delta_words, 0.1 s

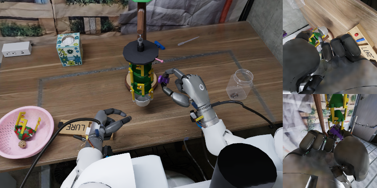R 75 658 589, -80 24 55, -32 61 -73, 10, tips -71 -144 230, -70 -165 231, -35 -137 137, -14 -139 133, 0 -145 126. L -52 776 513, 80 46 38, -58 46 68, 24, tips -79 142 214, -77 174 214, -43 145 119, -22 148 117, -5 154 112. Camera 968, 0 78 62, 100 0 0

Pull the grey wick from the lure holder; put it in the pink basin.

R left 4 down 7 tipaway 6 ccw 1 tipright 4 close 10t500500500i500500500l500500500 L up 9 away 4 tipaway 1 open 4t500501500i500499500r500500500l500500500
